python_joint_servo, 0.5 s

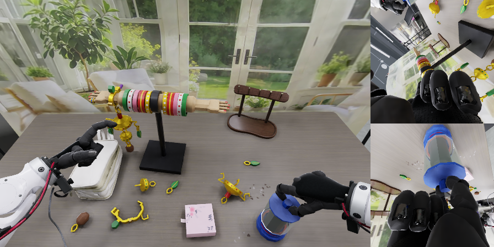R joints -146 -13 114 -111 -33 -25 -3, 336 -285 163, -16 46 -87, -95 -31 1, 19, tips -14 -136 204, -4 -156 196, -10 -117 108, 4 -115 106, 15 -113 96. L joints 97 -51 -90 -92 -9 -27 -28, 436 199 258, -11 -99 4, 99 -11 -8, 93, tips -66 102 194, -46 217 193, -8 129 111, 4 125 96, 20 119 86. Camera 87 -21 690, 73 2 -68, 2 -100 -1
right.servo_j([-2.545, -0.231, 1.981, -1.944, -0.569, -0.428, -0.058])
right.gripper.move(0.019)
right.move_thumb(-0.014, -0.136, 0.204)
right.move_index(-0.004, -0.156, 0.196)
right.move_middle(-0.010, -0.117, 0.108)
right.move_ring(0.004, -0.115, 0.106)
right.move_little(0.015, -0.113, 0.096)
left.servo_j([1.695, -0.899, -1.572, -1.609, -0.159, -0.470, -0.483])
left.gripper.move(0.093)
left.move_thumb(-0.066, 0.102, 0.194)
left.move_index(-0.046, 0.217, 0.193)
left.move_middle(-0.008, 0.129, 0.111)
left.move_ring(0.004, 0.125, 0.096)
left.move_little(0.020, 0.119, 0.086)

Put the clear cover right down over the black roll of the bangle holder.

right.servo_j([-2.523, -0.168, 1.889, -1.911, -0.572, -0.386, -0.141])
right.gripper.move(0.000)
left.move_ring(0.004, 0.125, 0.097)
